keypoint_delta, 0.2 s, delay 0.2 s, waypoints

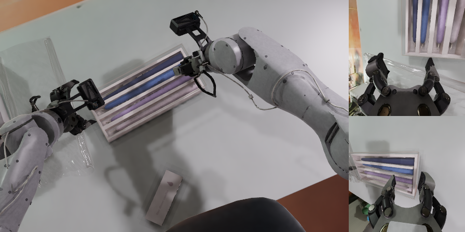R 30 1241 392, -47 87 13, 80 37 47, 62. L -234 1242 298, 32 78 54, 48 36 -80, 101. Camera 1288, 0 98 21, 100 0 0

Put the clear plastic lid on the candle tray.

R494507498504503498496501494 L503510500500498503504502497
